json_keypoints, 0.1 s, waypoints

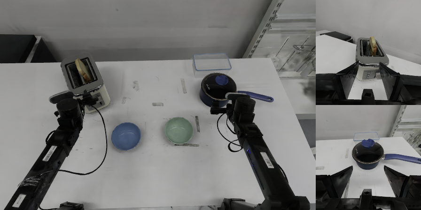R 425 -331 145, 83 -6 -56, -7 -100 1, 88. L 433 294 219, 91 21 -35, 28 -94 16, 56. Camera -1 -21 862, 51 -1 -86, -2 -100 0
{"right": {"points": [325.9, -323.1, 212.5, 428.8, -276.8, 145.0, 421.3, -384.3, 145.8]}, "left": {"points": [323.3, 268.2, 260.4, 443.6, 258.2, 225.0, 422.1, 329.8, 212.6]}}

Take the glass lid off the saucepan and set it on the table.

{"right": {"points": [355.8, -323.3, 226.6, 453.4, -276.1, 152.2, 446.2, -383.6, 152.6]}, "left": {"points": [353.6, 266.3, 277.2, 471.7, 262.3, 236.1, 448.3, 328.3, 223.9]}}
